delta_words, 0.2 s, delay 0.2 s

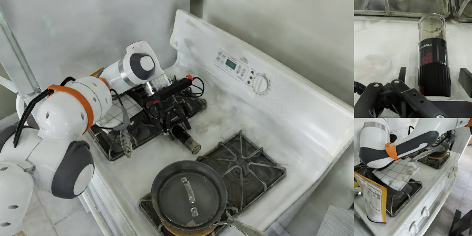R 14 766 614, 44 72 -54, -77 -1 -64, 75. Camera 791, 0 74 67, 100 0 0

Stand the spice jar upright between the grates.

R close 45
